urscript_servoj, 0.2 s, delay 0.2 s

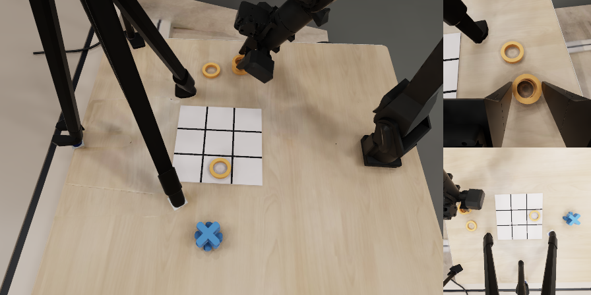R joints -47 94 44 -12 -22 -36, 284 -206 33, 57 -5 -82, -9 -100 -1, 36. Camera 295 285 544, 3 -46 -89, -100 -7 0
servoj([-0.8131, 1.6351, 0.7597, -0.2160, -0.3879, -0.6235])
rq_move(147)

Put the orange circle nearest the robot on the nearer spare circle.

servoj([-0.8095, 1.6276, 0.7571, -0.2214, -0.3876, -0.6228])
rq_move(96)
